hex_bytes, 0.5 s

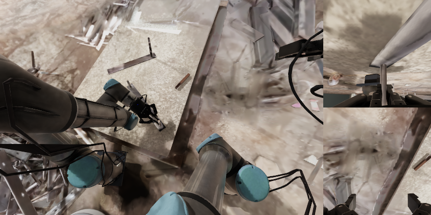R 383 335 290, 5 88 47, -100 1 8, 88. L -53 696 192, 74 46 -49, 55 0 83, 11. Camera 758, -4 93 37, 100 5 0

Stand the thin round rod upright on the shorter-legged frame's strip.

8008008008008008000008057F9803800800800742
